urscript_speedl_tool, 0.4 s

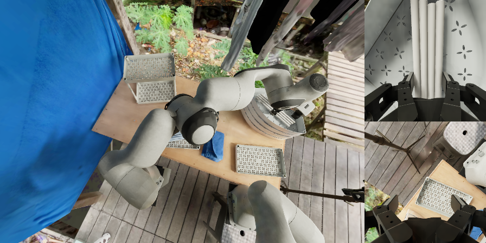R 616 560 -49, 1 100 0, -95 1 -31, 85. L 524 743 335, 16 98 13, -75 21 -63, 43. Camera 922, 0 94 33, 100 0 0

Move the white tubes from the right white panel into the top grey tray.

speedl(in_tool([0.000, 0.000, 0.000, 0.00, 0.00, 0.00]), a=5) # right
rq_move(1) # right
speedl(in_tool([0.000, 0.001, 0.001, 0.00, 0.00, 0.00]), a=5) # left
rq_move(245) # left
